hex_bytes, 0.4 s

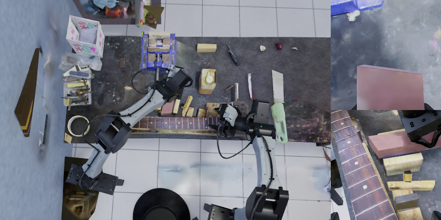R 189 1139 257, -80 51 32, 38 2 93, 67. L 28 1260 425, 9 90 43, 97 2 -24, 41. Camera 1333, 0 97 25, 100 0 0

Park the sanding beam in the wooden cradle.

8008008008008008004FE7CF801862800800800FFF
